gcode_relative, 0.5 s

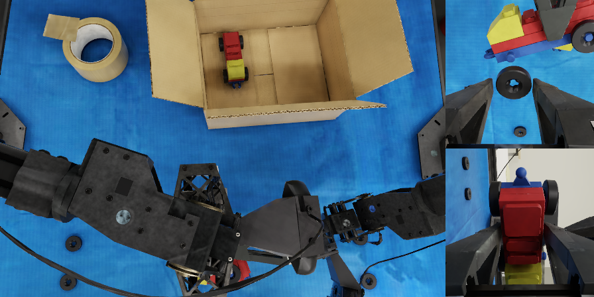R -170 -22 133, -29 96 -3, 0 3 100, 31. L -141 26 191, 1 -1 -100, -100 -8 0, 27. Camera -135 11 681, 21 -2 -98, 1 -100 2

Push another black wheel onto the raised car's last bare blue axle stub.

T1 G91 G1 X0.1 Y-0.3 Z-0.3 A0.0 B0.0 C0.0 S20.4
T2 G91 G1 X0.4 Y-0.5 Z-1.7 A0.0 B0.0 C0.0 S15.6
